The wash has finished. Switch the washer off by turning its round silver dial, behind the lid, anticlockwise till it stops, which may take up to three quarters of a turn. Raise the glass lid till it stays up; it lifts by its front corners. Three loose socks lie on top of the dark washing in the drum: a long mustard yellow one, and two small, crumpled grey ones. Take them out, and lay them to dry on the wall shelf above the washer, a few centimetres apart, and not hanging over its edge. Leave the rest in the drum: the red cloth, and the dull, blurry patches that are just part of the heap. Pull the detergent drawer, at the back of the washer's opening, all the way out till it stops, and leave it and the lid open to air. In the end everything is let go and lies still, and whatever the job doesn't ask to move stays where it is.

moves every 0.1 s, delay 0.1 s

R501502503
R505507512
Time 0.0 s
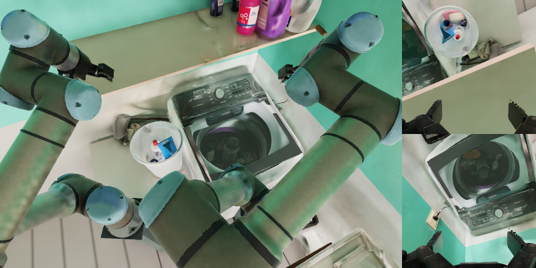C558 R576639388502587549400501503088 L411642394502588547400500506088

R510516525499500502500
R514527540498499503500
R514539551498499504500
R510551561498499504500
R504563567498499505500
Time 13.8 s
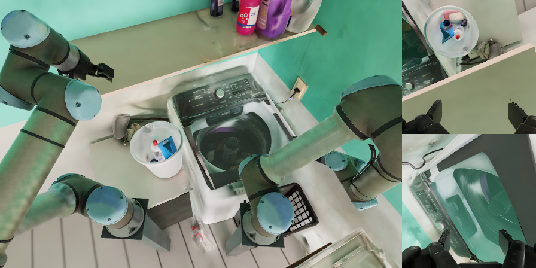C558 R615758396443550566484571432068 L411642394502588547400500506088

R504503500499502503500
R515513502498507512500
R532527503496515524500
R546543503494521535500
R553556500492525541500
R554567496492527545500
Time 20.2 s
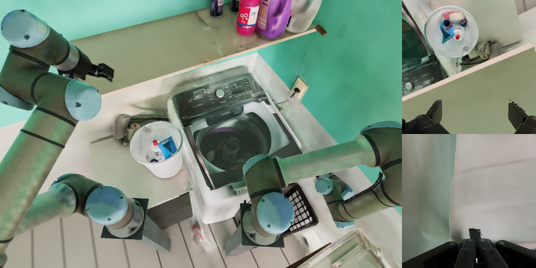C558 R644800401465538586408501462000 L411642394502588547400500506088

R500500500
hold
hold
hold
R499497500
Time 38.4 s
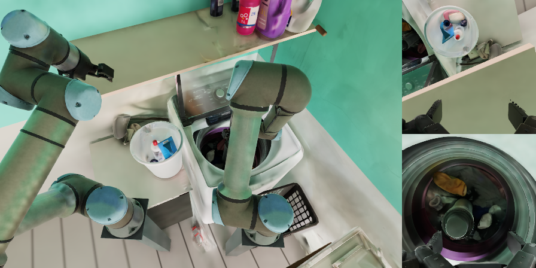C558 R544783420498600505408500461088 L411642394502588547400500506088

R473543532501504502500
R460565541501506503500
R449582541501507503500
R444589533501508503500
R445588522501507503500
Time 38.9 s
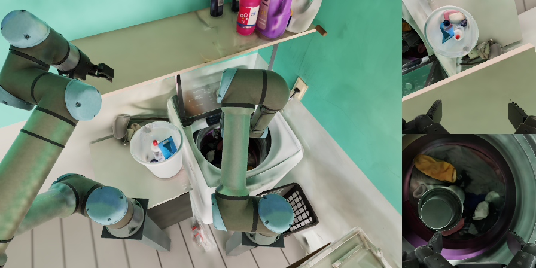C558 R529808435495600506405498469088 L411642394502588547400500506088

R453575512501506503500
R469550505500503502500
R485523502
R496506501
hold
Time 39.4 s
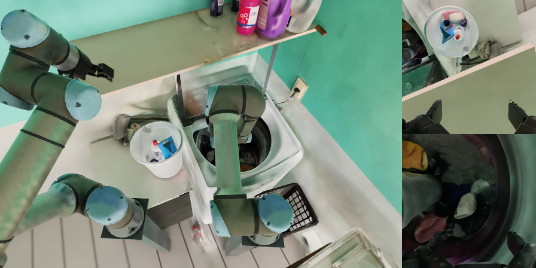C558 R514833440493599507403495475088 L411642394502588547400500506088

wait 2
R499510503
R499536508501501501500
R499569512
R499595510503501502500
R500603503503501502500
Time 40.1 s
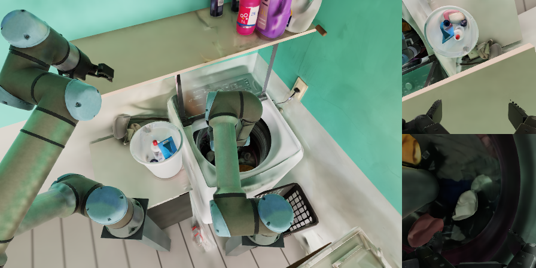C558 R513848443492599509403494475088 L411642394502588547400500506088

R500593494502501502500
R501563493
R501529496
R501507499
hold
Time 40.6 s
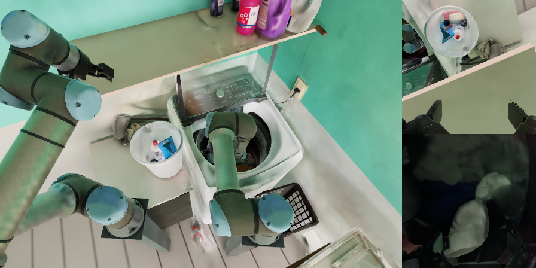C558 R513879441490599511403493476088 L411642394502588547400500506088

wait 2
R500512501
R500533501
R500543501501501500500
R500528499
R500509499
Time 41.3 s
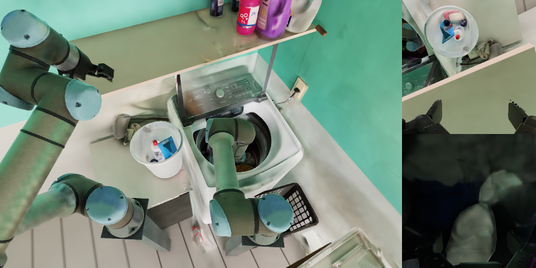C558 R513889442490599511403493477088 L411642394502588547400500506088

hold
hold
hold
R500499501500500500460
R500499501500500500460
R500499501500500500460
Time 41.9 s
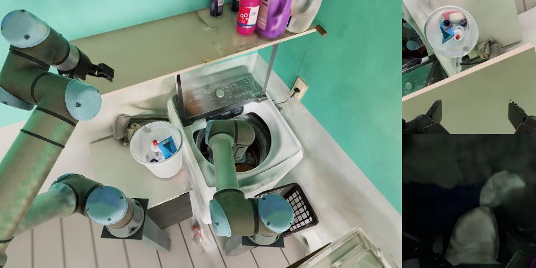C558 R513890441490599512403493477079 L411642394502588547400500506088

R500499501500500500460
R500499498499500501460
R500499499500500501460
R500499499500500501468
R501500498500500500470
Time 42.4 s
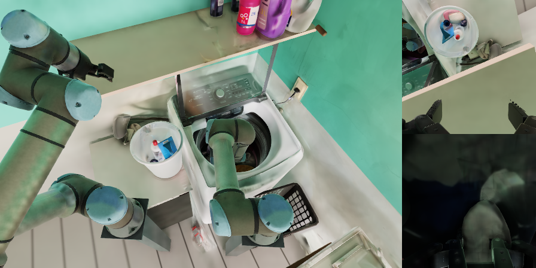C558 R514889442490599512403493477031 L411642394502588547400500506088

R500500500500500500470
R500500501500500500470
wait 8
R500491501
R500468503499499499490
R500439504
R499420501499498499490
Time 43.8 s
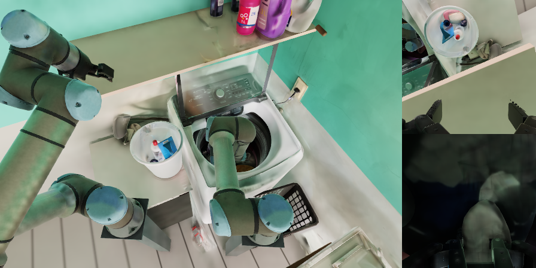C558 R514883442490599511403493477031 L411642394502588547400500506088

R499422496499499499490
R499443495
R500473497
R500493499
hold
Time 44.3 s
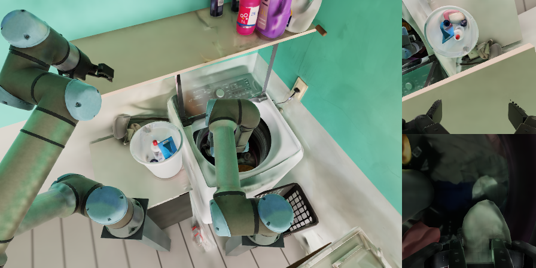C558 R514858441491599509403494476031 L411642394502588547400500506088

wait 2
R500484501
R500449501499499499490
R500418498498499498490
R500423496
R500459496
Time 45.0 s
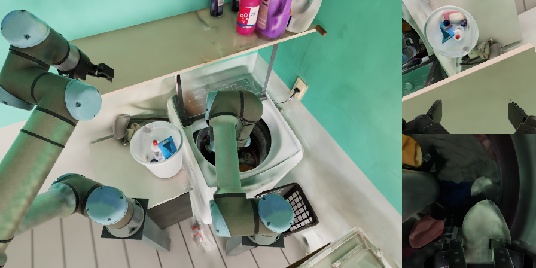C558 R514839441493599508403495475031 L411642394502588547400500506088

R500489498
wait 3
R501496500
R503483501
R506463502
R511443503
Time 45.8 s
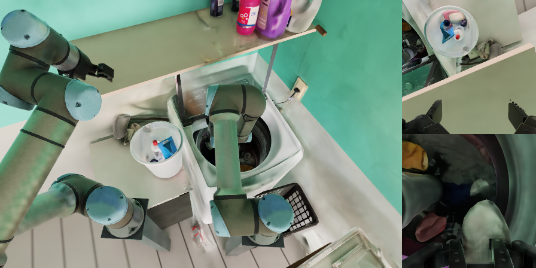C558 R514829440493599508403495475031 L411642394502588547400500506088

R514428500
R517416494500499500490
R518407486
R520402477
R520402466500499500490
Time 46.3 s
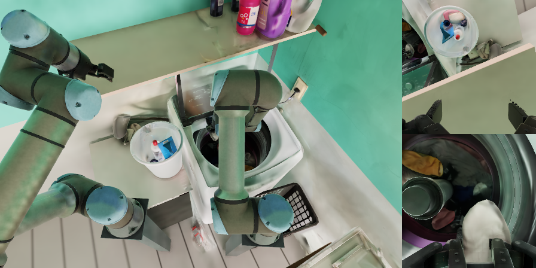C558 R521795437493600507404495474031 L411642394502588547400500506088

R520406456
R518414447500498500490
R516423441
R513435437
R511446437
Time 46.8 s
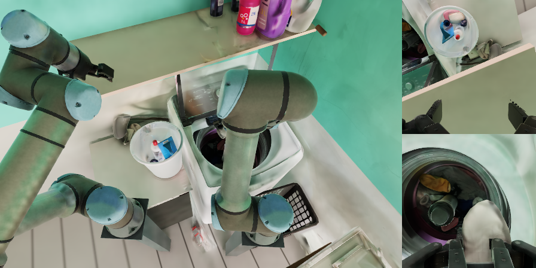C558 R529755414493600507404495472031 L411642394502588547400500506088

R508458440501499500490
R506468445
R504478454
R503486465
R501493479
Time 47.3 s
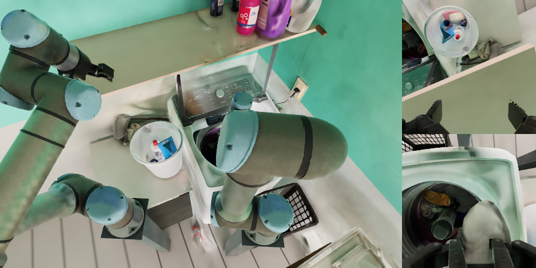C558 R531739389493599507404496471031 L411642394502588547400500506088

R500497491
R500499498
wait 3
R499497503
R494487510500499500490
R486472521
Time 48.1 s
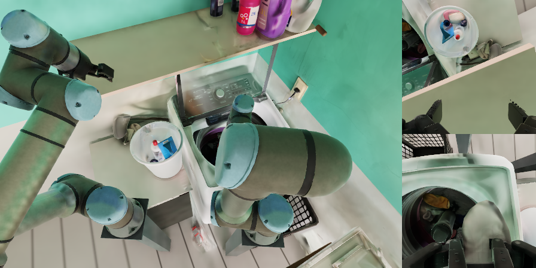C558 R531737386493600507404495471031 L411642394502588547400500506088

R476455530500498500490
R467440535501498500490
R458425533
R451412527501498501490
R445401517501498501490
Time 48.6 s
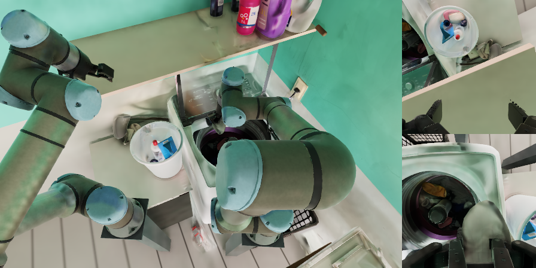C558 R520717398493599507405495469031 L411642394502588547400500506088

R443394505501497501490
R443390491
R448391478501498501490
R454398468
R462409463501498501490
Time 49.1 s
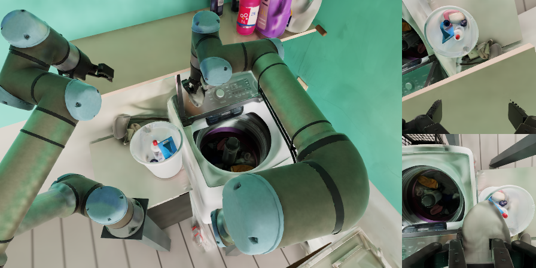C558 R493665397491599508406494466031 L411642394502588547400500506088

R471424463
R481443468501498501490
R489465478
R495484490
R498495498
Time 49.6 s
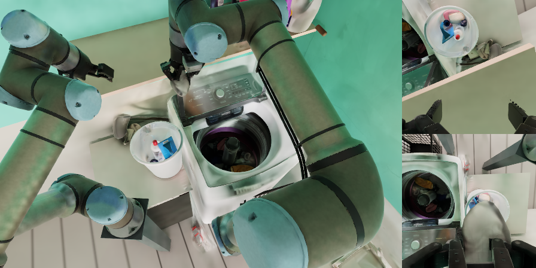C558 R483638384489599509407493463031 L411642394502588547400500506088

hold
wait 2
R496498506
R485497524
R470496547
R454499569500499500490
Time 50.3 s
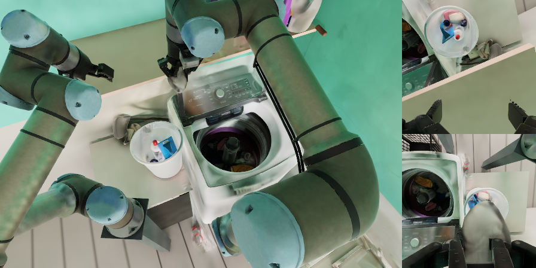C558 R479636389489599509407493463031 L411642394502588547400500506088

R443506581
R436516585501498501490
R435525581
R440531571
R450531555
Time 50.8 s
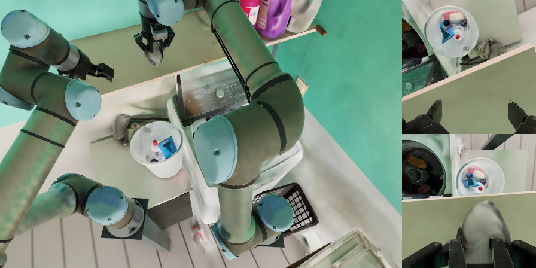C558 R454642425488599510408493461031 L411642394502588547400500506088

R468523534500499500490
R486511514
R497503504
hold
hold
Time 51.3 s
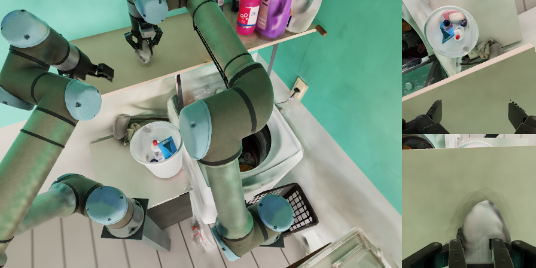C558 R444649437488599510408493461031 L411642394502588547400500506088

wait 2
R499502500
R499502500
R499503500
R500504499
R500504499
R500503499
R500501499
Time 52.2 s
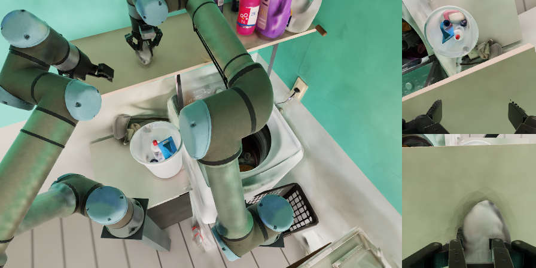C558 R444650437488599509408493461031 L411642394502588547400500506088

R500502499
R500502499
hold
R500501499
hold
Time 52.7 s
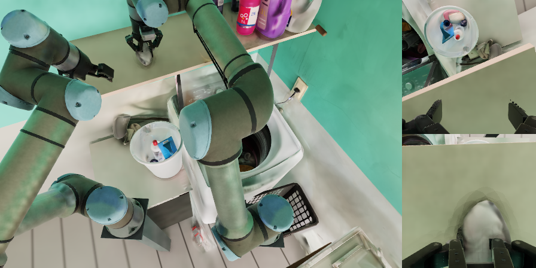C558 R444652437488599509408493461031 L411642394502588547400500506088

R500501499
R500501499
R500502499
hold
R500501499
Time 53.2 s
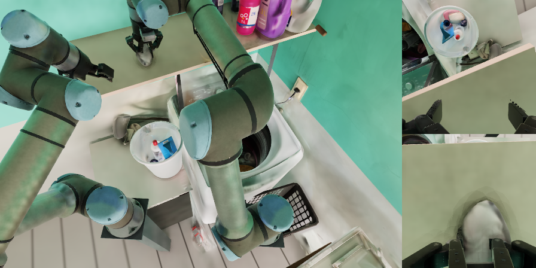C558 R444653437488599509408493461031 L411642394502588547400500506088

R500501499
R500502499
R500501499
R500502499
R500500500
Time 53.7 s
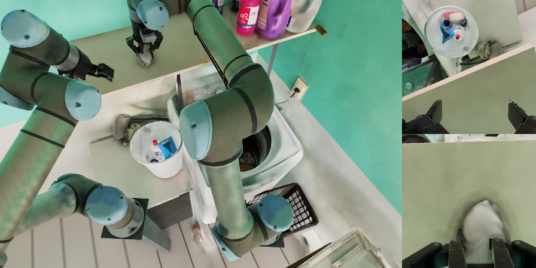C558 R444654437488599510408493461031 L411642394502588547400500506088

hold
R500499500
hold
R500499500500500500540
R500500500500500500540
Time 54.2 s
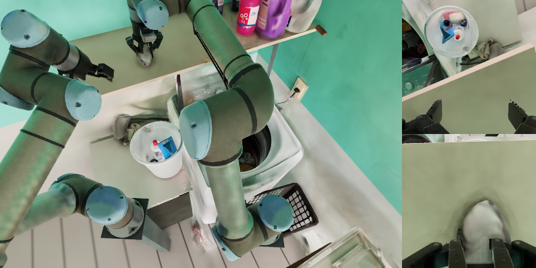C558 R443653437488599510408493461031 L411642394502588547400500506088

R500500500500500500540
R500500500500500500540
R500500500500500500535
R500500500500500500521
R500500500500500500509
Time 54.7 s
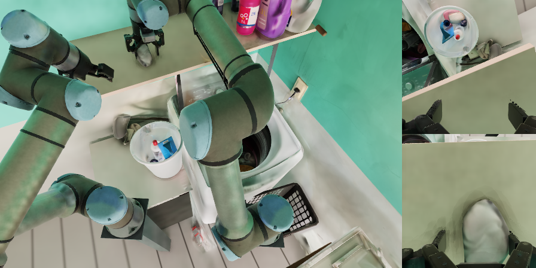C558 R443653437488599510408493461083 L411642394502588547400500506088

hold
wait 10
R501490499
R501480499
R501462499
R502453499
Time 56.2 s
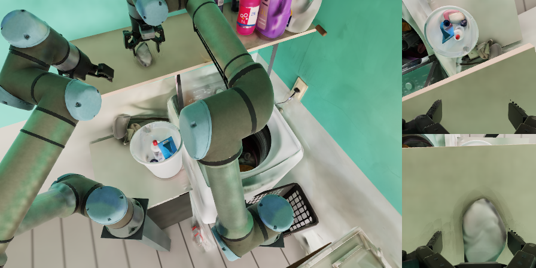C558 R444648437488599510408493461088 L411642394502588547400500506088

R502465499
R501486500
hold
hold
hold
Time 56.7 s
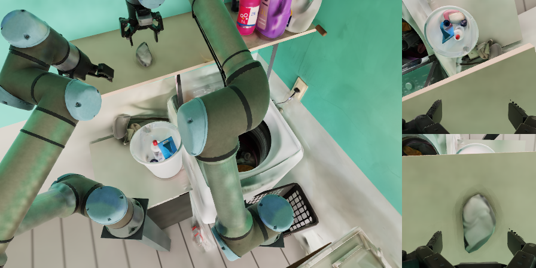C558 R444638436488599510408493461088 L411642394502588547400500506088

hold
R504493504501500502500
R516471514504501507500
R535439527508503513500
R556403536514504519500
R574376537519504522500
R553412522514502515500
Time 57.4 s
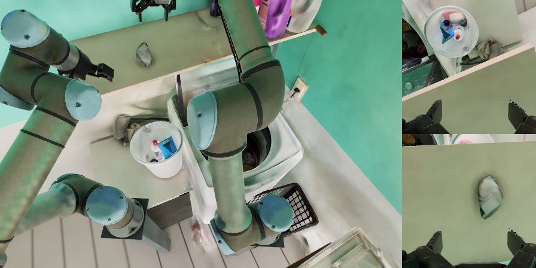C558 R458615446472594522409482462088 L411642394502588547400500506088

R561400514518502514500
R575379503525501515500
R568391502523501513500
R565389484525500510500
R567379467529500507500
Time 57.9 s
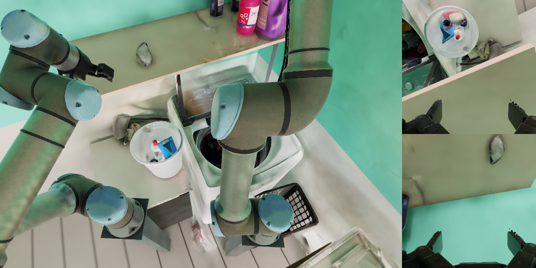C558 R488567450454573550414475456088 L411642394502588547400500506088

R562393470526501506500
R547402456526500502500
R540403444528500498500
R536414449525500498500
R521431448521500496500
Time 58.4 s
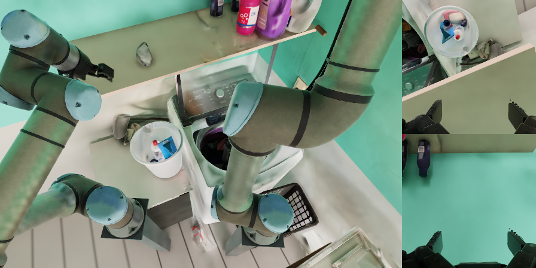C558 R512518431451543576414493449088 L411642394502588547400500506088

R513441449519499495500
R512433439523500493500
R502462461514500494500
R499484482506500497500
R499496495
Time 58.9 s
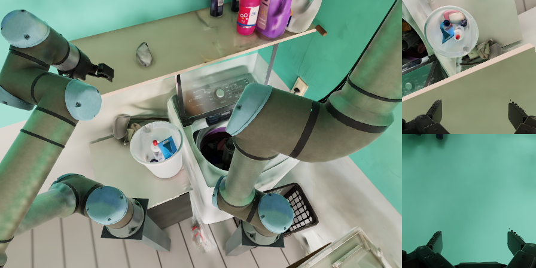C558 R517494411454525585415514449088 L411642394502588547400500506088

hold
hold
hold
R502500501
R508498504501501500500
R517496507503501500500
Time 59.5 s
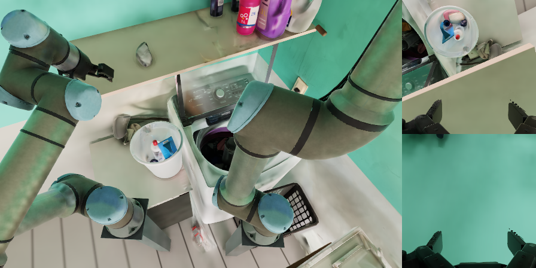C558 R517494411453525585415514449088 L411642394502588547400500506088

R527494511504501500500
R535492512505501499500
R544489514507501499500
R555488514508501499500
R564486511509502498500
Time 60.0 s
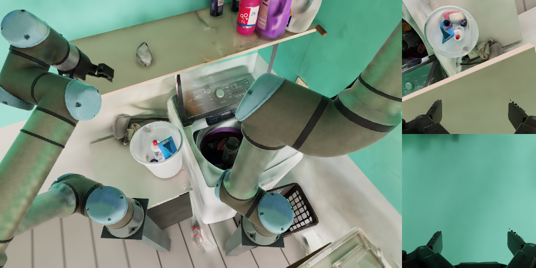C558 R532491416455518587414519452088 L411642394502588547400500506088

R570482505510503497500
R577482500512503497500
R584481492513503496500
R587480482514504495500
R586478471514505493500
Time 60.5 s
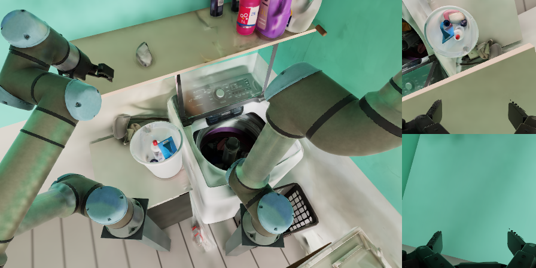C558 R566483416460505591414531460088 L411642394502588547400500506088

R587479462515505493500
R584479451515505492500
R579479442516506491500
R572480434515507490500
R564481429515507489500
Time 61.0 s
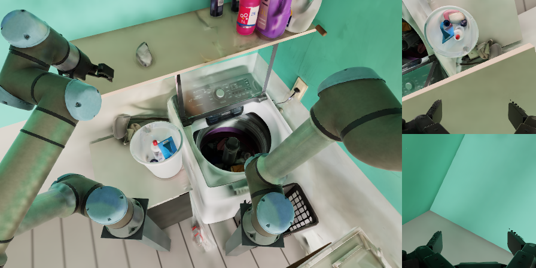C558 R604474395467488594416549477088 L411642394502588547400500506088

R551482425514507489500
R544485424513506489500
R535487424512506489500
R524489429510506489500
R519490434509506490500
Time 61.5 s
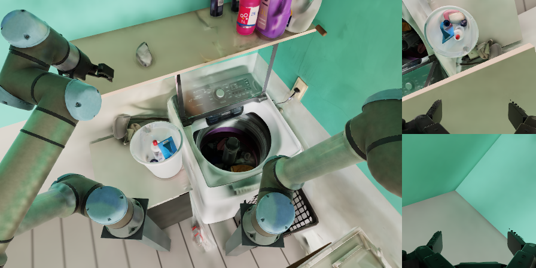C558 R625466361473474593425566497088 L411642394502588547400500506088

R511492443508505491500
R507494453506504492500
R504496465504503495500
R502498479502502497500
R501499491
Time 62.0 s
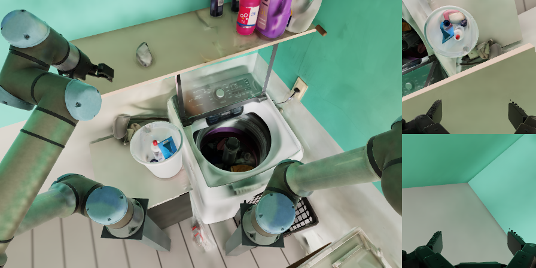C558 R629464339476468592434574509088 L411642394502588547400500506088

hold
hold
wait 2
R476499510498500495500
R416501539492500483500
R341518584482500467500
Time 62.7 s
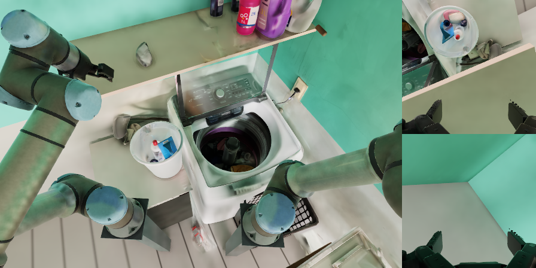C558 R625463339475469592437577509088 L411642394502588547400500506088

R371519571485500474500
R356552599478500469500
R416538562486500482500
R367590616472500469500
R428559568483500483500
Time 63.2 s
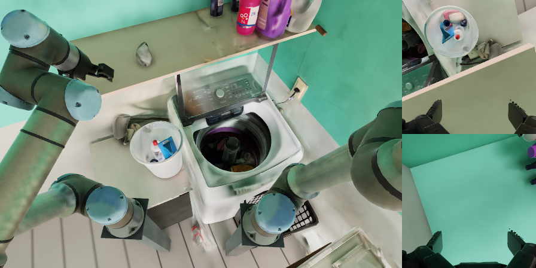C558 R566479377470509595475595483088 L411642394502588547400500506088

R396619615468500473500
R449572562481500486500
R434627597469500479500
R457622579472500483500
R466607568475501486500
